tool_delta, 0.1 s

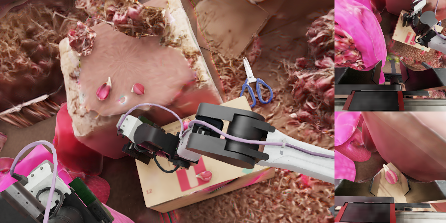R -390 925 332, -81 43 41, 45 0 89, 63. L -353 611 68, -28 86 43, 83 0 56, 57. Camera 1114, -28 87 40, 95 31 0

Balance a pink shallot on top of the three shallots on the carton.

R491500502500499499501 L500500500500500500501
